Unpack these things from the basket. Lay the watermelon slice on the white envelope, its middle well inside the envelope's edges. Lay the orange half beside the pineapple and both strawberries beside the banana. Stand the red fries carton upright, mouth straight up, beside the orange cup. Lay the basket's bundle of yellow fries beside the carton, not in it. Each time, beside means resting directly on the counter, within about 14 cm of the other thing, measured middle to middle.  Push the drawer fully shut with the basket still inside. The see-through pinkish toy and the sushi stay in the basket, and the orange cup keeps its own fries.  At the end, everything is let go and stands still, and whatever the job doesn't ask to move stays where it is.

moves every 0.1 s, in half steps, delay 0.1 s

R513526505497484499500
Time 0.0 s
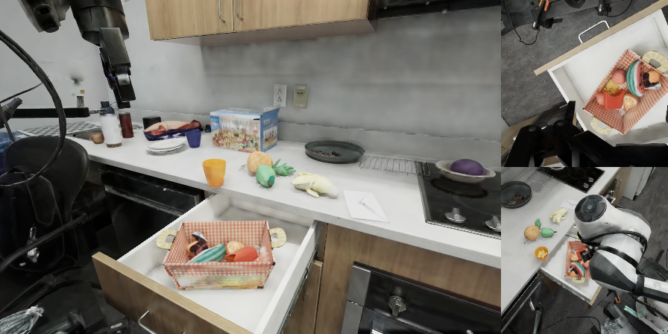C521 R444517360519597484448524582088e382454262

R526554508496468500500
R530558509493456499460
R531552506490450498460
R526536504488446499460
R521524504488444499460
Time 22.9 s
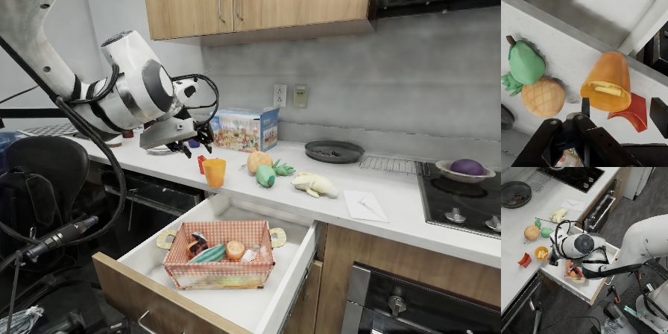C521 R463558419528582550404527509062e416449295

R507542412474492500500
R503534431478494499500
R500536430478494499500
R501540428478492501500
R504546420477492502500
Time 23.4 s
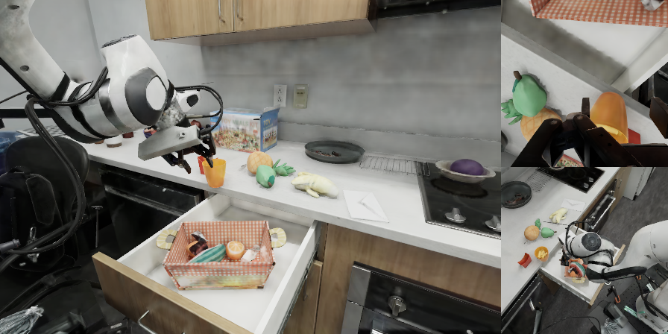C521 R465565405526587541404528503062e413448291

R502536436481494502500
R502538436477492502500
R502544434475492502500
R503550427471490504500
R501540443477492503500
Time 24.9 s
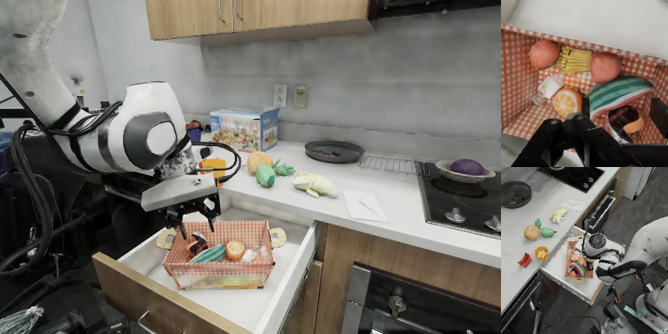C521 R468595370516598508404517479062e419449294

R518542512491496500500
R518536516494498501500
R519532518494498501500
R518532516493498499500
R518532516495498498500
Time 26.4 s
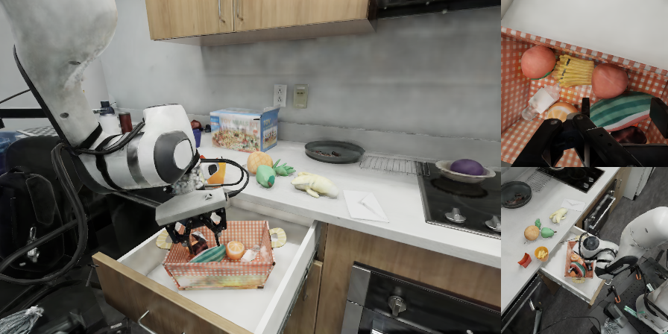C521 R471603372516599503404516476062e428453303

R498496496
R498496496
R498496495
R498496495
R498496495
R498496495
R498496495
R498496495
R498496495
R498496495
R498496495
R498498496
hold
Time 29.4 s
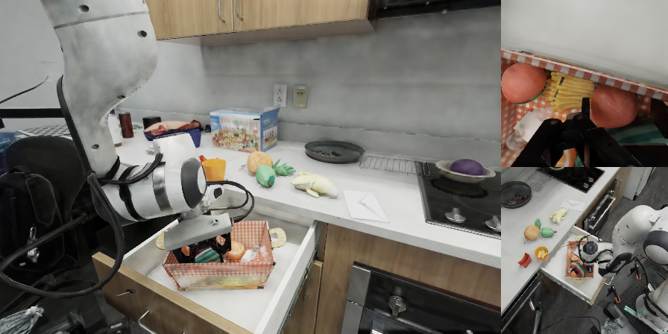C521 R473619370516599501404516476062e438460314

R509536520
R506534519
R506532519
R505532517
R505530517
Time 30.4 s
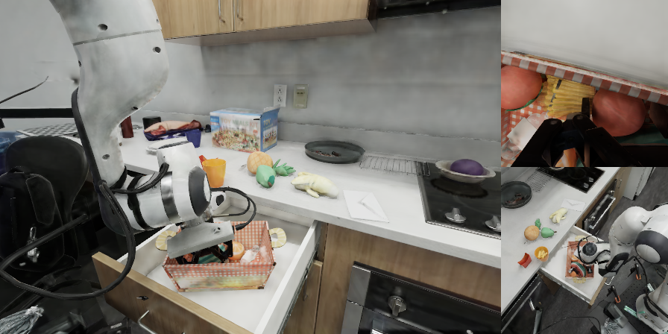C521 R474623370516599501404516477062e440463318

R505518515503500501460
R504516514500500500460
R502514510500500500460
R501508508500500500460
R496508502501500502460
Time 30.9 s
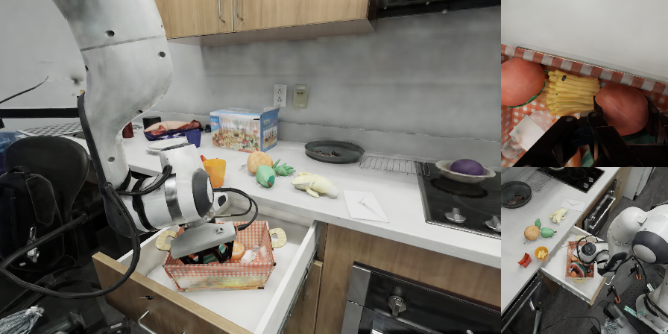C521 R475624372517599502404516477041e440464320

R495508498501500502460
R495508498499500503460
R495508498
R495508498
R495508498
R495508498
R495508498
R495508498
R495508498
R495508498
R495508498
R495508498
R495508498
R495508498
R495486498
R495464498
R497438499500500500490
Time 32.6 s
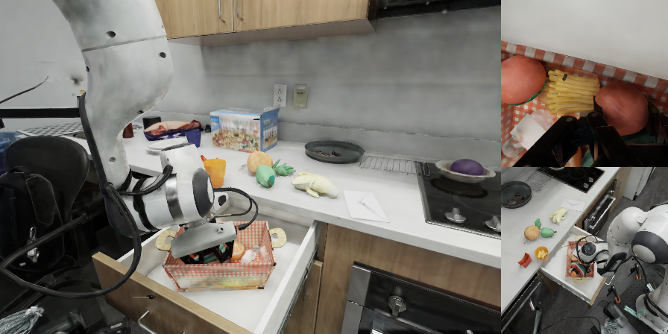C521 R475623374516599503404516477041e439463318

R501416497500498500490
R526390508501496497490
R542372516502494495490
R563368525502494495490
R578372533502494495490
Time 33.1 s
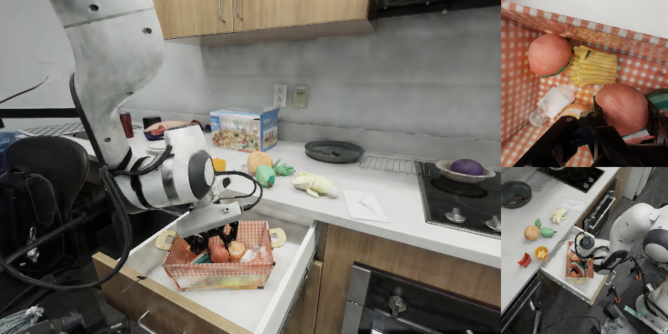C521 R481609380518598507405519476041e438459312

R587382543500494496490
R588392551501494497490
R588402557499494498490
R588408562498494501490
R579420559499494503490
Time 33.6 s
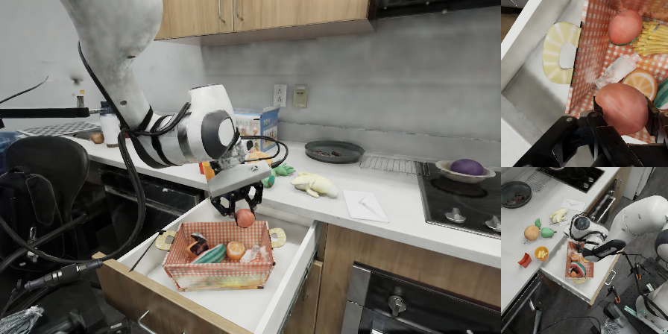C521 R499590391523597510406525475041e436457307

R568434560497494503490
R558448558498494505490
R535470539499496507490
R534470542499496507490
R538468547499496507490
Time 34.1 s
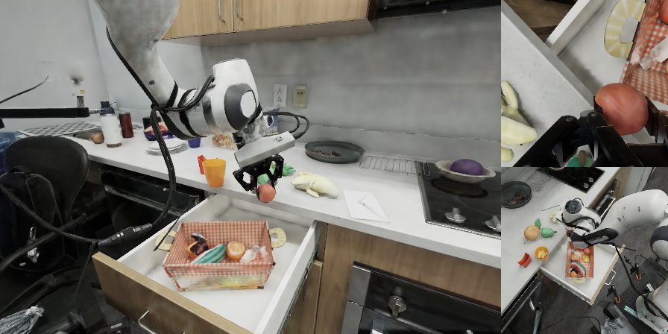C521 R512580402525596512407527474041e440459310

R546458556499496507490
R533464545499496507490
R534466548499494507490
R535466555501494506490
R541462563501494506490
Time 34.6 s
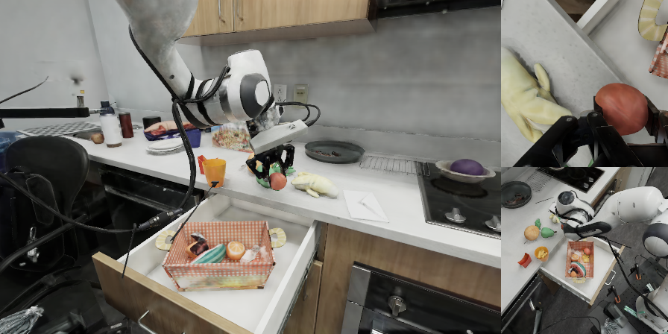C521 R520575410526596512408529473041e444463313

R529468551501496508490
R530470554500494509490
R532468562500494509490
R538464573501494508490
R526470559501494508490
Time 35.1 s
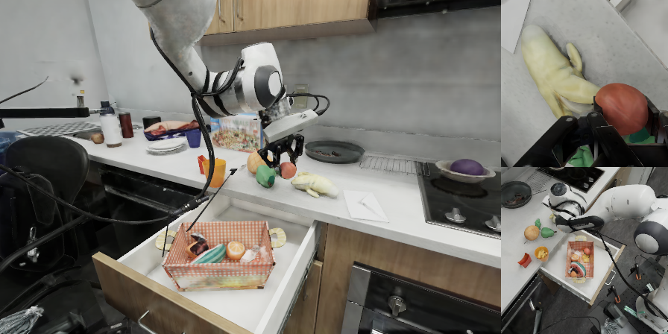C521 R530569421527595514409530473041e449469319

R526474565501494508490
R529476570501494506490
R534472583502492505490
R524476566501492506490
R530486568502492505490
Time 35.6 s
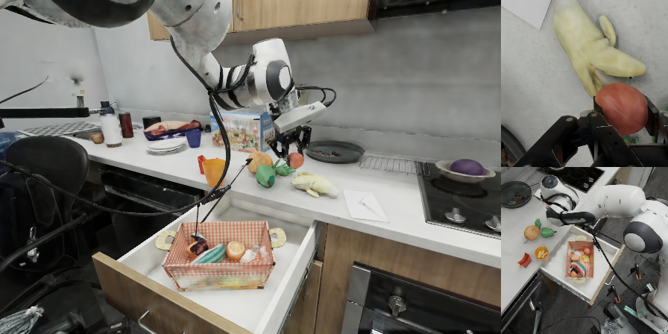C521 R536567431528595515409532472041e454477325

R536494572502492505490
R544496581504492505490
R541520578503492503490
R538542571505492502490
R529552557503492503490
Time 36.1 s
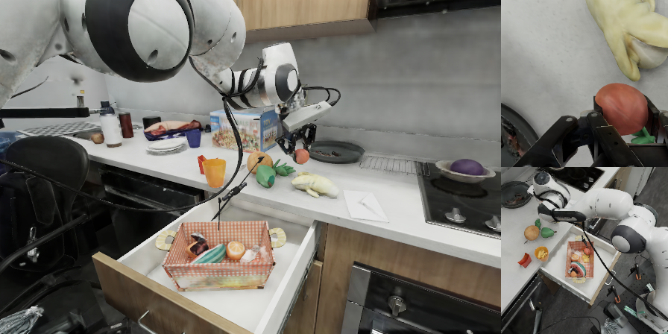C521 R543572444528594519410533472041e459491333

R521552539503492501490
R518540525502492499490
R514524516502492499490
R509504511502494499490
R508496508502494499490
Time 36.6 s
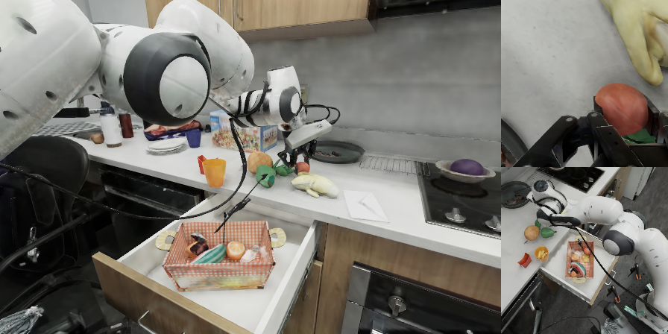C521 R545583447527594519410532471041e461500337

R507494506
R504496505
R504494505
R504494505
R504496505
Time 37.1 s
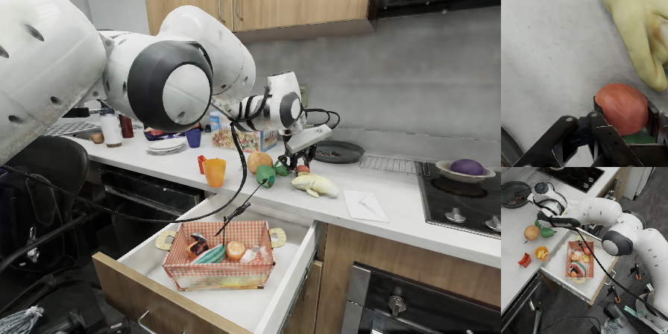C521 R545585447527594520410532470041e461502337

R504492505
R504492505
R503492503
R503492503
R503492503
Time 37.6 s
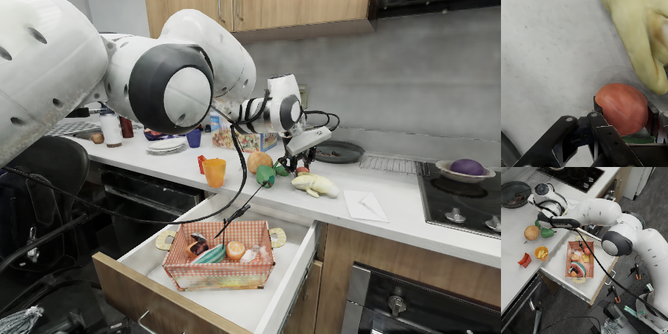C521 R545587448528594520410533470041e462503337

R503492501
R503492501
R503492501500496500521
R503492501500496500521
R503492501500496500521
R503492501500496500514
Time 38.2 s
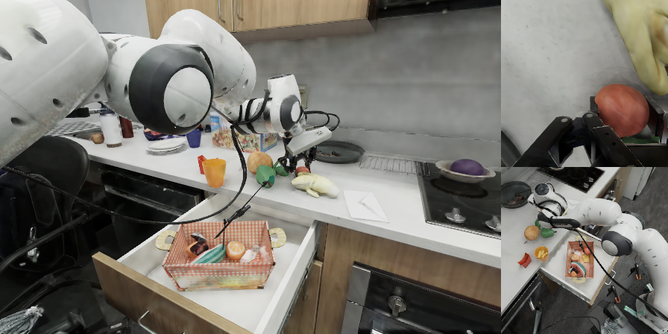C521 R545587447528594520411533469060e462503337

R502490504501498502505
R499492503
R499494503
hold
R496502500
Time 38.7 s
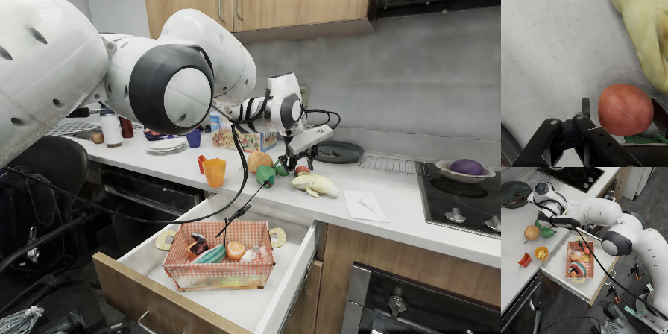C521 R546585448529594521411534468062e462503337

R495502498
R495502498
R497500497
hold
hold
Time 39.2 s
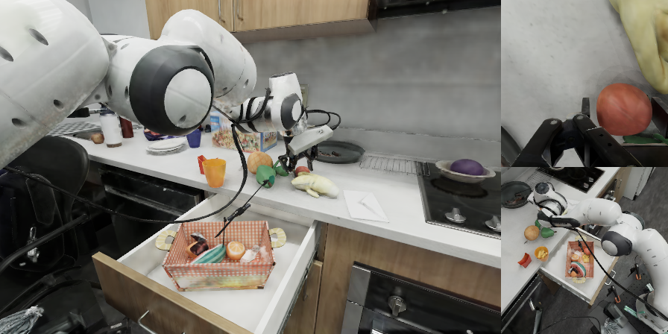C521 R546586448527594520411533469062e462503337

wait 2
R495474498
R491446495
R481412487501510506500
R474384476502520514500
R450382452501532522500
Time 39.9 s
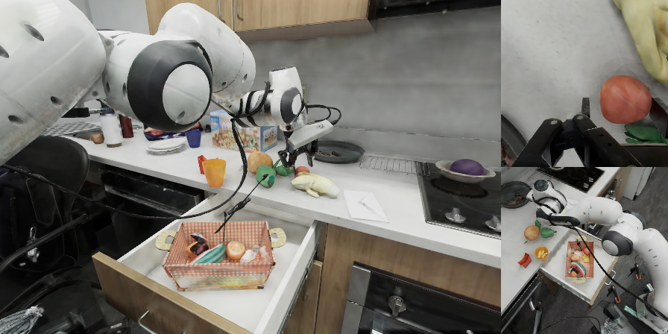C521 R544575448525595520408529473062e460497336

R433392431502540525500
R419430415500542526500
R412464403497544528500
R423490409494536522500
R422506407495532519500
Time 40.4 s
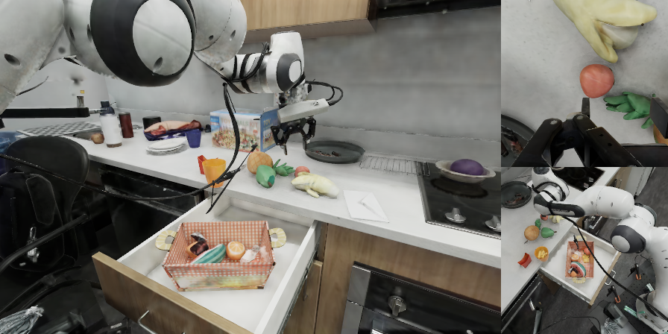C521 R533563439513598518401515494062e457484329

R419512405495530518500
R413516401496532515500
R431508417498524510500
R431510417497524508500
R427514414497526508500
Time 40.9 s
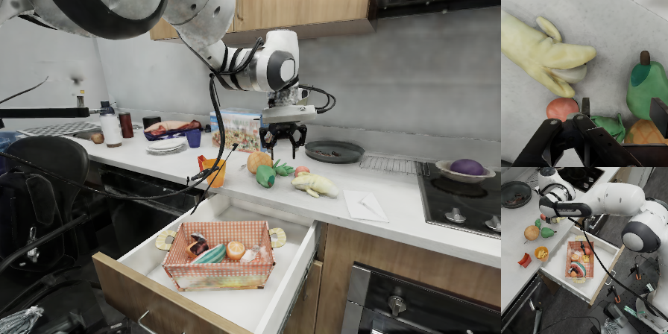C521 R523565429506599514400505506062e453475323

R422520407498528510500
R438516423499524507500
R436518419498524505500
R433522416498526505500
R424528411499528507500
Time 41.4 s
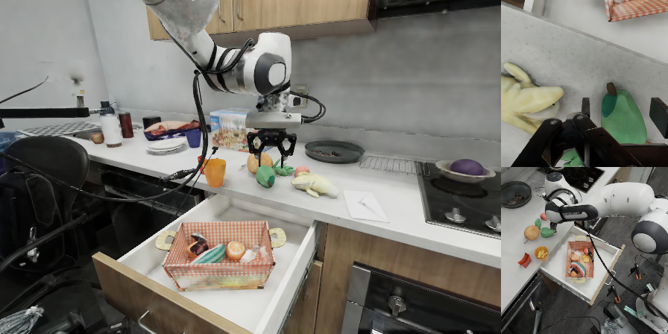C521 R511570419499599511402497519062e448467317

R438520424498522505500
R439524420498522505500
R436526419498524505500
R429534413496528506500
R443526425497524503500
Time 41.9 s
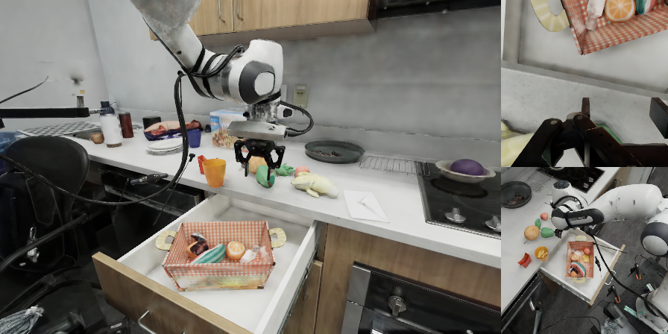C521 R501575409493599510405491530062e444462313

R440530424497524503500
R438534423497524503500
R430540415495526504500
R444532426496522502500
R444534426496524502500
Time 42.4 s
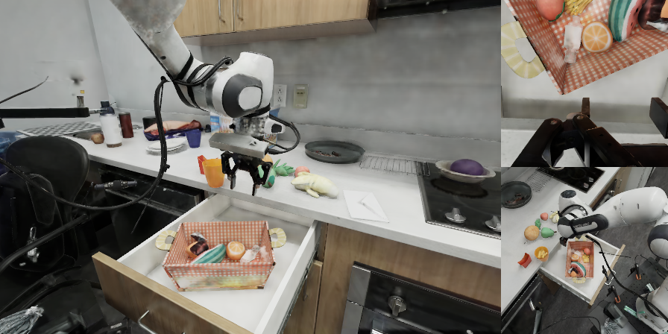C521 R491581402489599508409487539062e440459310

R443536425495526504500
R435544417494528507500
R449534429495522502500
R448536427493526503500
R444540426492532506500
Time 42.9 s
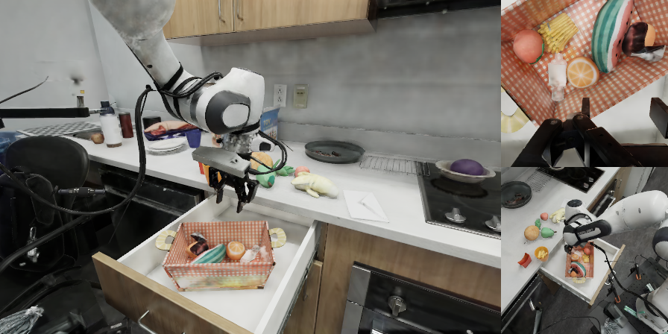C521 R481589393483598506415482550062e438458308

R441542425491534508500
R438550423493528505500
R441550425494522501500
R444548428495518498500
R454538435496516495500
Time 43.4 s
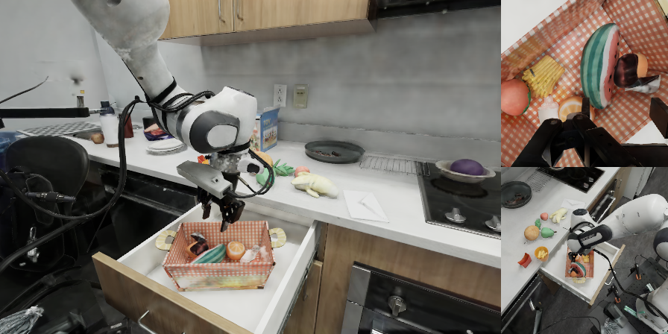C521 R472598386477597504422479559062e437457308

R465534445498512495500
R474530455498510495500
R480526461498508495500
R483526466498508495500
R484526470499508494500
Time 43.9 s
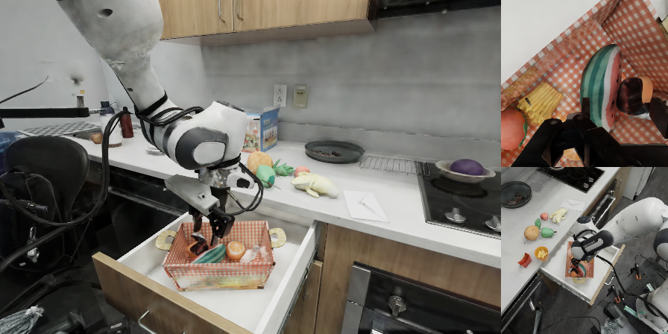C521 R468604382478597504424480561062e437458308

R486526473498508496500
R484528474498508496500
R485526476498508496500
R485524476498508496500
R487520475498506496500
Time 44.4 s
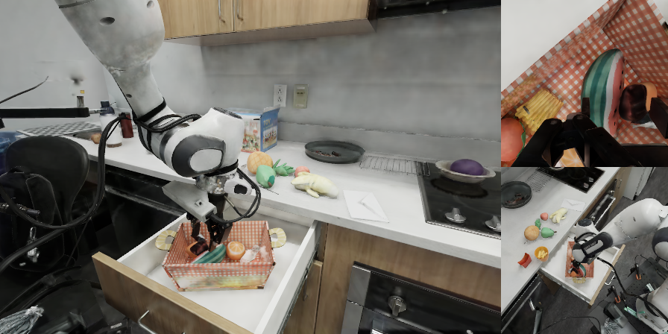C521 R466607381478597504424480562062e438458309

R490514476498506496500
R492510477499506494500
R492508477499506494500
R492506477498506495500
R492506477498506496500
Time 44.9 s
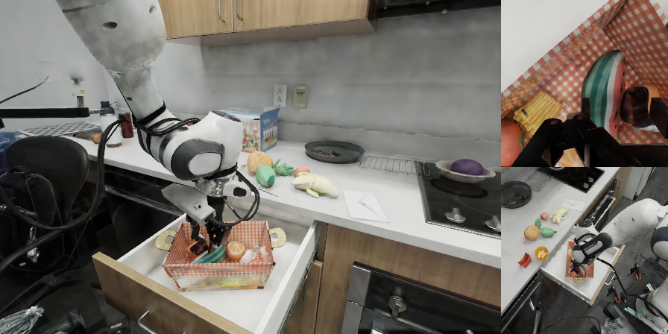C521 R466608381478597505424480562062e439459310

R493504479498506496500
R495500483
R497494488
R499490494
R503490497
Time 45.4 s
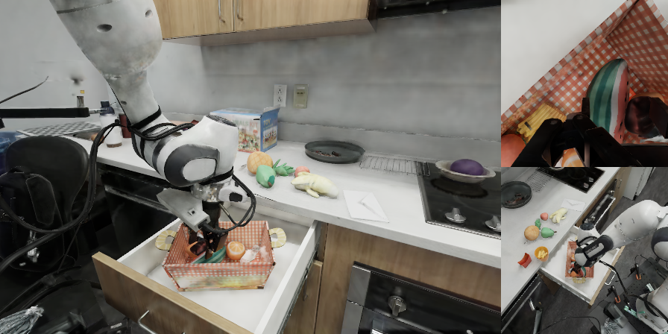C521 R465609378479598505426481564062e438458309

R504494498
hold
hold
hold
hold
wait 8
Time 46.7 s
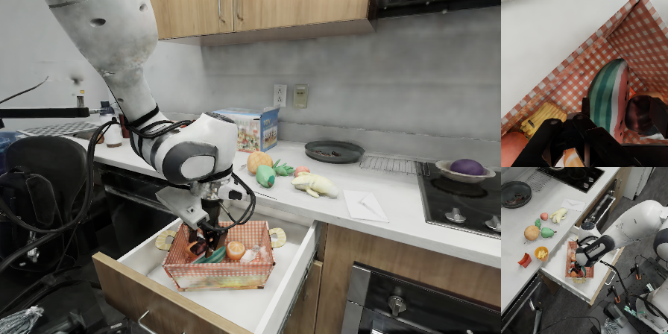C521 R465608378480598505426482564062e437458308

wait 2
R502500504
R502498504
R501516502500496500500
R500536500502494499500
R497550499
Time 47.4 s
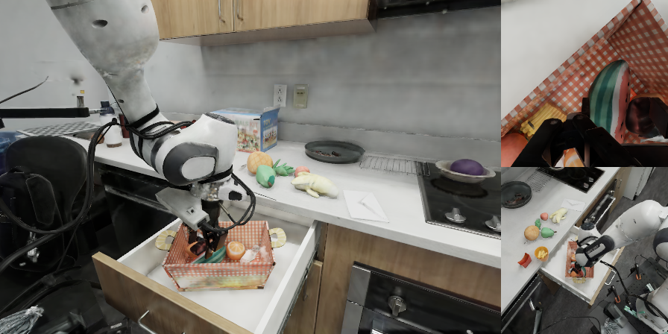C521 R465610377479598504425482564062e439458309

R497560503
R500548504
R501540508
R502532510
R504528509
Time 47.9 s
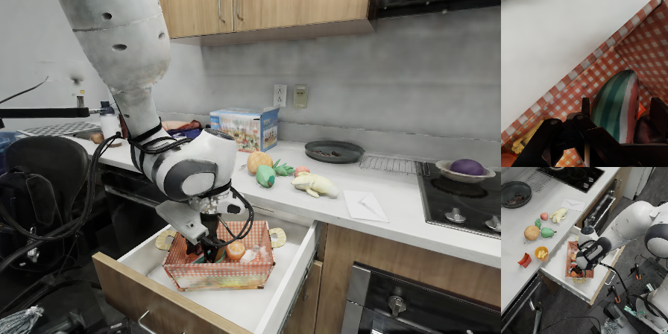C521 R463618377478598503425481563062e443462313

R502528510
R503522507
R501522508
R501522508
R503518507
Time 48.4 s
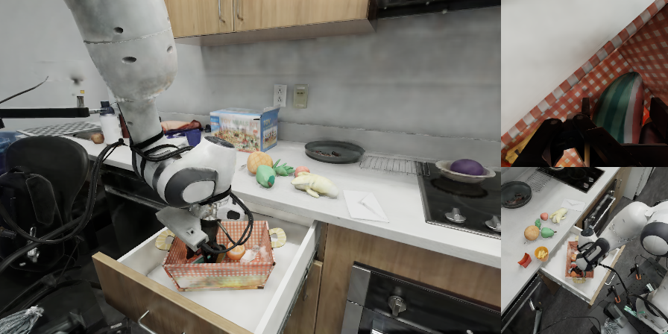C521 R462622377478597503425481563062e445464315

R503516507
R503514507
R503514507
R503516507
R503512507
